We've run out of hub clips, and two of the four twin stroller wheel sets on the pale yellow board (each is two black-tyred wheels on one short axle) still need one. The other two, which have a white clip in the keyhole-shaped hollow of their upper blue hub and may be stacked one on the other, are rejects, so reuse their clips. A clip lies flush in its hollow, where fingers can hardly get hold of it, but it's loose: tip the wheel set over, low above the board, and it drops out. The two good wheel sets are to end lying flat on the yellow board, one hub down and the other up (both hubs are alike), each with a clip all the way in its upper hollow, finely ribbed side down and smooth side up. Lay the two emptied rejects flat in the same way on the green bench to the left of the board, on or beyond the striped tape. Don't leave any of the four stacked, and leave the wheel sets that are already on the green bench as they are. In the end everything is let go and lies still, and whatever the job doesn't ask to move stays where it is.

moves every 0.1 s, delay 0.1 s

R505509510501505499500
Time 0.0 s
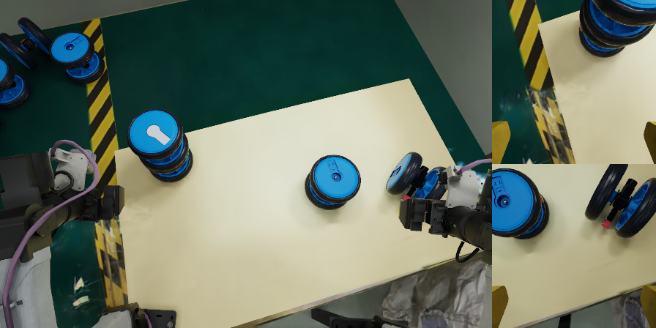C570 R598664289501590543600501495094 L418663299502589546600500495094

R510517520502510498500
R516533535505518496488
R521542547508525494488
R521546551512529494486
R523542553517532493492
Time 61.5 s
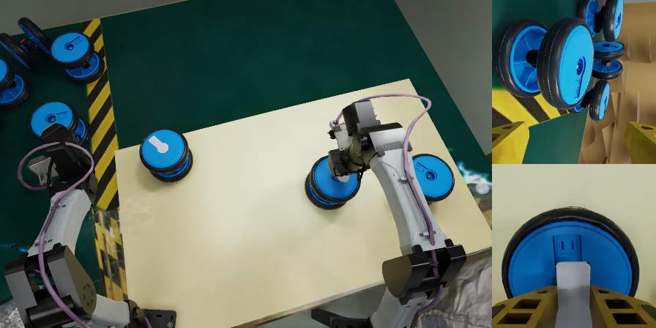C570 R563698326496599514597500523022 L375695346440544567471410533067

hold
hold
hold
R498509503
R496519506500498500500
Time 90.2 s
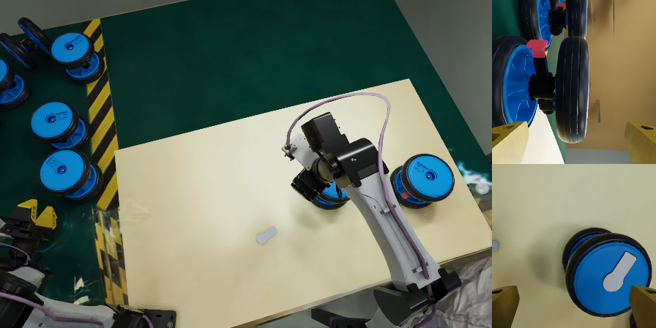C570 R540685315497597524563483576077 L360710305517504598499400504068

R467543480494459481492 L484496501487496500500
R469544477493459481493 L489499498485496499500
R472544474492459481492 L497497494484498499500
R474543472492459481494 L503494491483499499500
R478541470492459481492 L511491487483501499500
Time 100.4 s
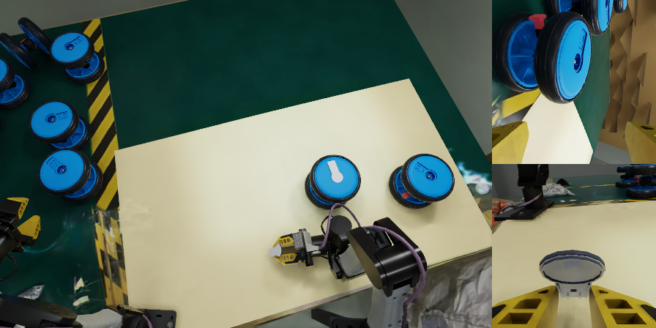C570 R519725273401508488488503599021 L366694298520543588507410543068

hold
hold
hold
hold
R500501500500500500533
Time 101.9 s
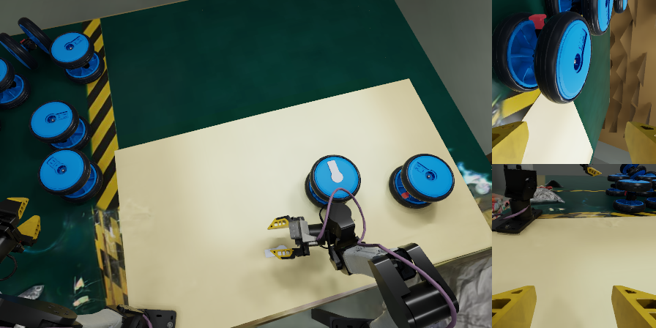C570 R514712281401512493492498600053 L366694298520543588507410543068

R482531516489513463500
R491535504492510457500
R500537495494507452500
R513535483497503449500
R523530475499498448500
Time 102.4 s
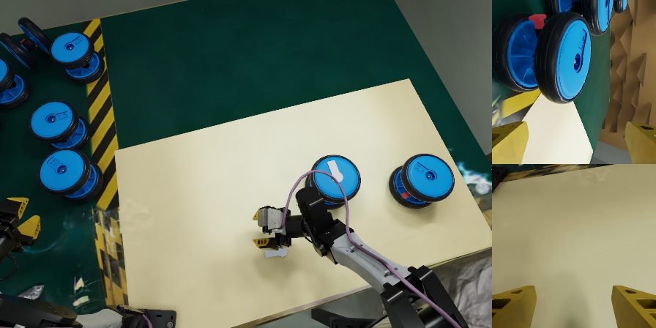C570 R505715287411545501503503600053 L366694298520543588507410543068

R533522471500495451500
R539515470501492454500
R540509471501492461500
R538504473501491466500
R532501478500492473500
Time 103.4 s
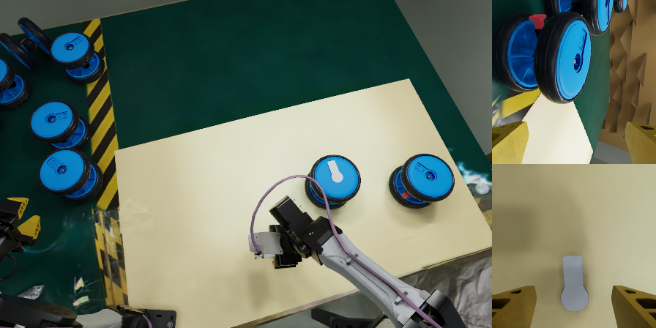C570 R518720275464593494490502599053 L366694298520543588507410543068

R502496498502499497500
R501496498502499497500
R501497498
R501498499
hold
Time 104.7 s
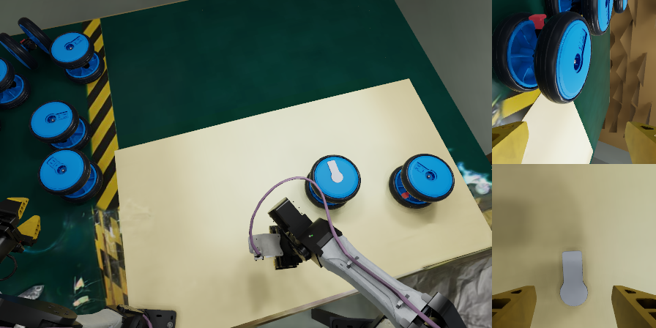C570 R519720274467594497488500599053 L366694298520543588507410543068

R504538500498498499500
R503532500
R502525500
R502523500
R503524499
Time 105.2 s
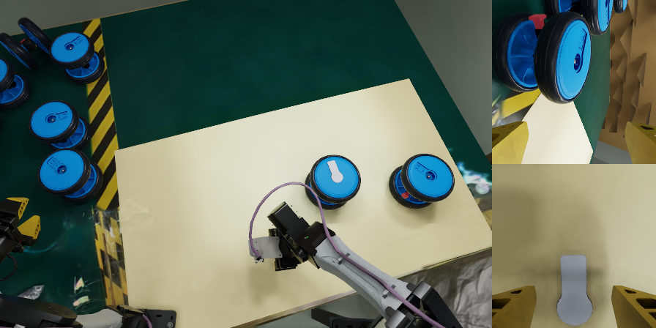C570 R519729274467594496486499599053 L366694298520543588507410543068

R504525498
R504524498497500499500
R504523498497500499500
R505520497497500499500
R505517497497500499500
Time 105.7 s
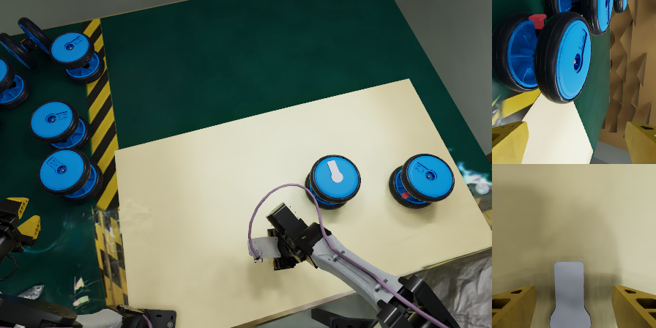C570 R518733275467594497486499599053 L366694298520543588507410543068

R505515496497500499500
R506514496497500499500
R506514496497500499500
R506514495496500499500
R505512496496500499500
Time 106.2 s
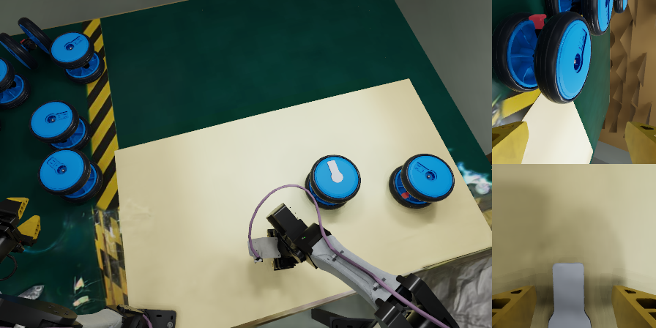C570 R519734274467594496486499599053 L366694298520543588507410543068

R503507498
R502506498
R503508497
R503509497
R503509497
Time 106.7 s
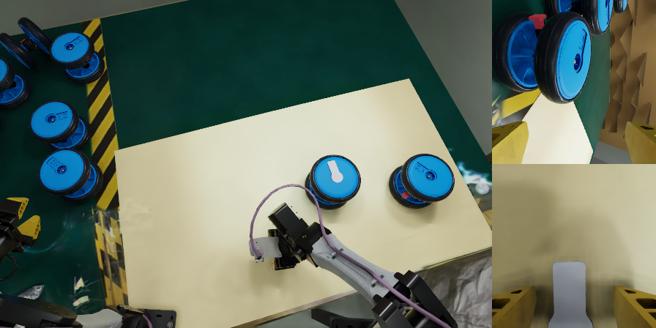C570 R519735275465594495486500599053 L366694298520543588507410543068

R504509496
R504509496499500497500
R504509496499500497500
R504509496499500497500
R504509496499500497500
R504509496499500497500
R504509496499500497500
R504509496499500497495
R504509496499500497495
R504509496499500497492
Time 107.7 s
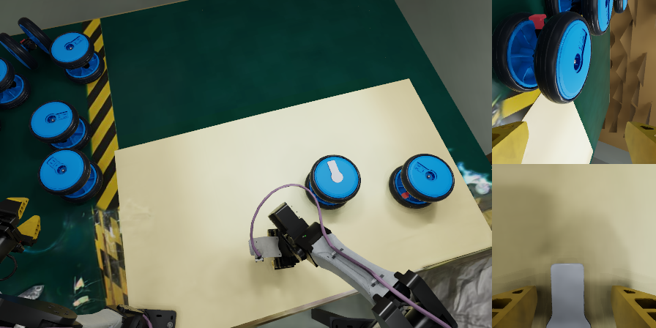C570 R518735275464593495486500599051 L366694298520543588507410543068

R506509496499500496492
R506509496499500496492
R506509496499500495492
R507509496499500495492
R508509496499501495492
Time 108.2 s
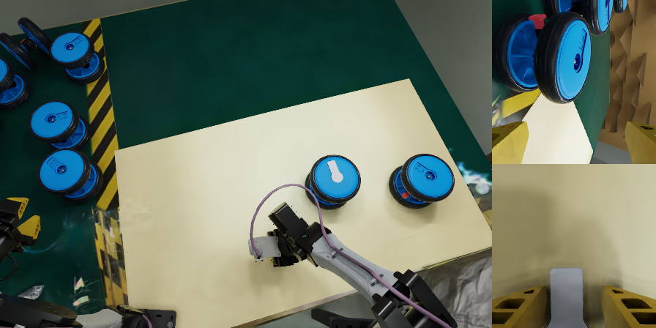C570 R518735275463593495486500599037 L366694298520543588507410543068

R508509496499501495492
R508509496498501495492
R508495497498501494492
R508482497499501494492
R511463500499502495492
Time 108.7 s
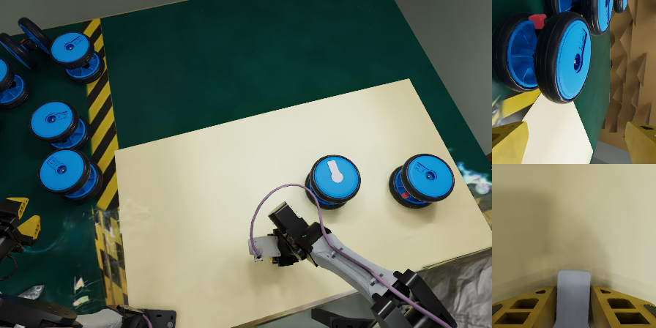C570 R518735275463593495486500599023 L366694298520543588507410543068

R513444503500503497492
R521427513502507500495
R532418521504511502495
R547420523503516501506
R556425520502518500500
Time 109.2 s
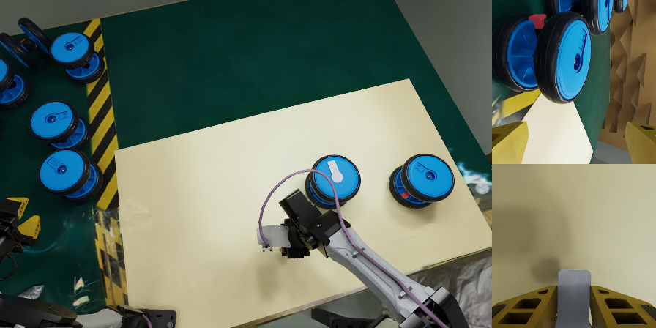C570 R524721279466594496493501600022 L366694298520543588507410543068

R561432521501520500500
R563436524501521500500
R564443528502521500500
R564447530502521500500
R566456530502521500500
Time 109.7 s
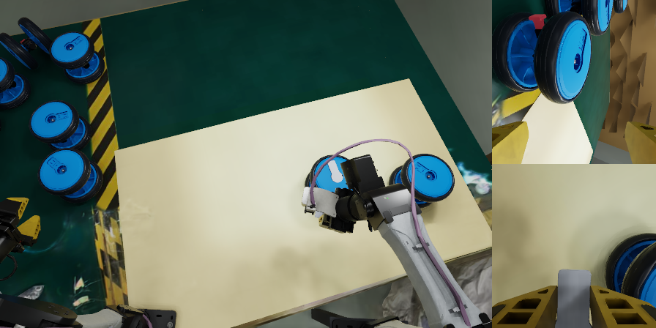C570 R548698294467594509524499597022 L366694298520543588507410543068

R567464530501520500500
R570470527501520500500
R570471526501519500500
R572475524502518500500
R572479523503517500500
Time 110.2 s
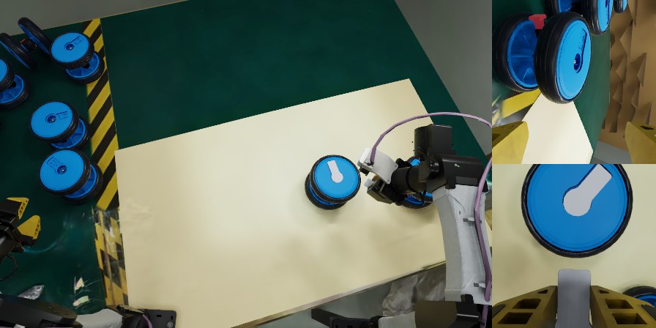C570 R582687311473594521556497582022 L366694298520543588507410543068

R570487521503516500500
R569492521503514500500
R561496518503512500500
R555498516503510500500
R543497510503508500500
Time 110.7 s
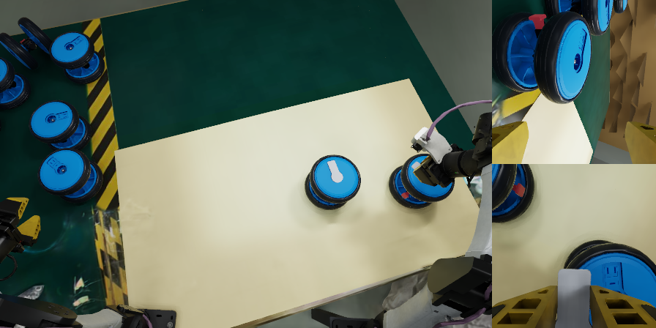C570 R614690322480594527575497567022 L366694298520543588507410543068

R536494507504506500500
R525491503504504500500
R518488502504503500500
R508486501504501500500
R501485501504500500500
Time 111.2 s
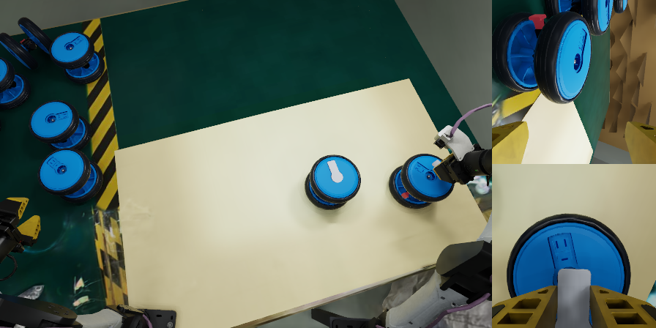C570 R628694324483594529580497560022 L366694298520543588507410543068

R497484500504500500500
R496484501504500500500
R496484501504500500500
R497484501504500500500
R497484501503500500500
R497485500503500500500
R497488500
R497494498
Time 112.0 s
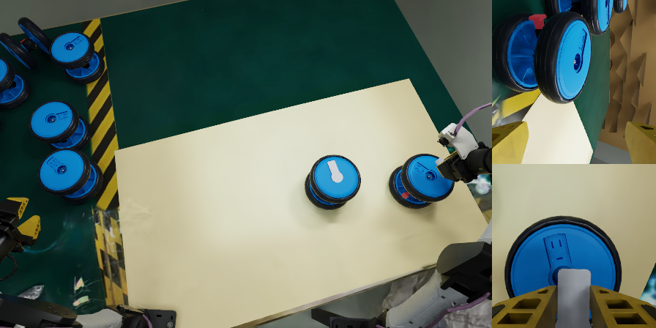C570 R629692325483594531580495560022 L366694298520543588507410543068

R498495499
R499495499
R499495500
R500495500
R500496500
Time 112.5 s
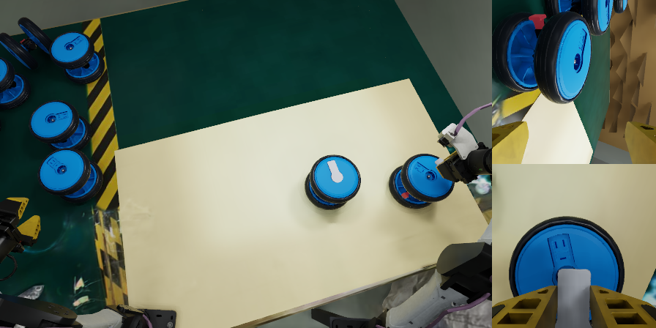C570 R628691325482593531580496560022 L366694298520543588507410543068

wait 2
R500510501498500501500
R500520501496500503500
R500525501495500503500
R499530500493500504500
R499529500493500504500
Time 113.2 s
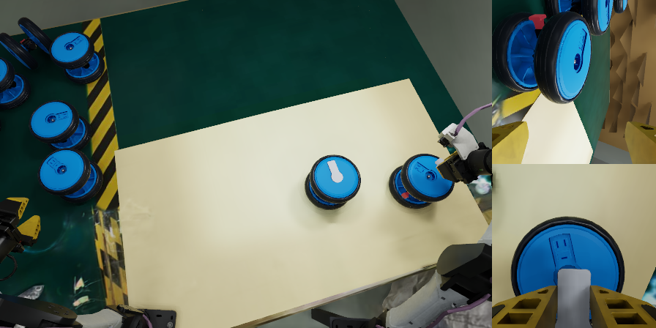C570 R628691324482593531580496560022 L366694298520543588507410543068

R501526501495500503500
R501525501495500503500
R501525502495500503500
R501522502496500503500
R501522502496500503500
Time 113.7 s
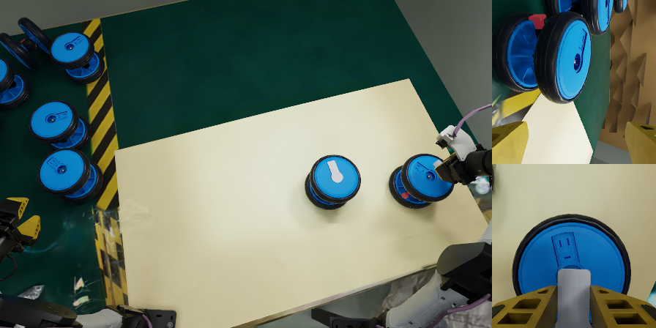C570 R628693324481594529580498560022 L366694298520543588507410543068

R501520502496500502500
R501514502497500501500
R501505501
hold
R500498499
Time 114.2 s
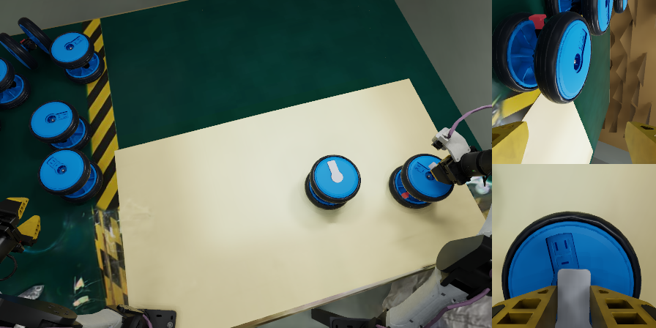C570 R628698325479594526580502560022 L366694298520543588507410543068

R500498499
R500498499
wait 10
R496505503500494500500
R491511506500488500500
R487516508500484500500
R484522510500481500500
R487523509500483501500
R490523507499485502500
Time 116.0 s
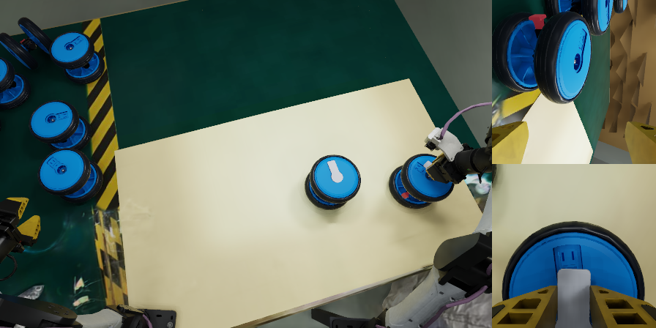C570 R625700326478594524572499569022 L366694298520543588507410543068

R494519505499490502500
R495515504499493503500
R495511503499495503500
R495510503499496503500
R495510503499497503500
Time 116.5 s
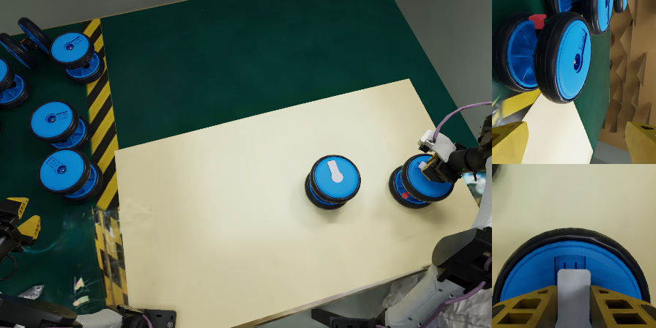C570 R624703327477595522567499575022 L366694298520543588507410543068

R495509503499497503500
R496508503499498503500
R497504502
R498499501
R498499500
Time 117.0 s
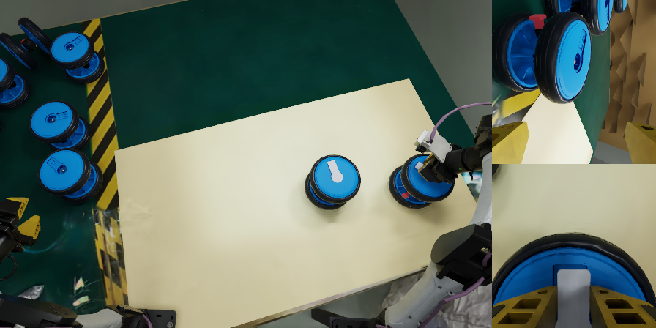C570 R623705328474594520565501576022 L366694298520543588507410543068

hold
hold
R499499499
R498499499
R498499499
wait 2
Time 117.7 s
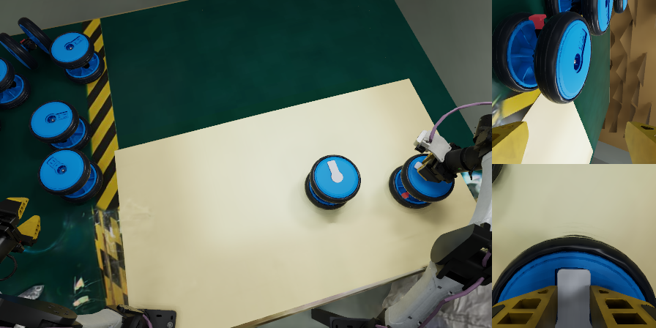C570 R622705328473594520564502577022 L366694298520543588507410543068

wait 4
R500499499500500500509
hold
R500499499500500500514
hold
hold
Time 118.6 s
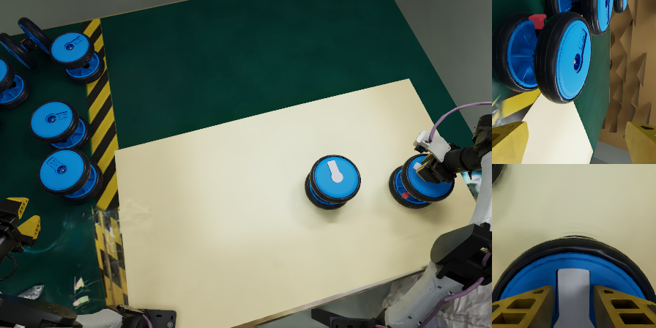C570 R622705328473594520564502577031 L366694298520543588507410543068

R501498499501500500496
R501498500501500499506
R500499499500500500508
R506493497500506499506
R513487496501512499500
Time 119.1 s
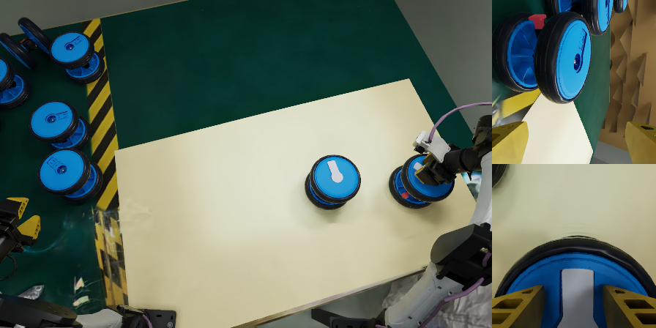C570 R622705327472594520564503577041 L366694298520543588507410543068

R517481494501516498500
R520476493502519498500
R520477493502517497500
R518480494501515497500
R513487496500510498500
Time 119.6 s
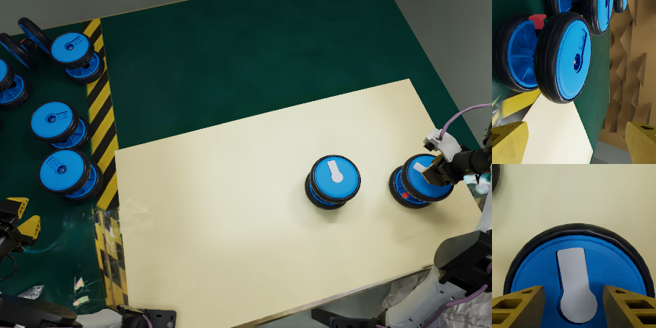C570 R625700325475594524575503566041 L366694298520543588507410543068

R510492498500507497500
R509492499501504497500
R509493499501503497500
R509493499501503496500
R509493499501503496500
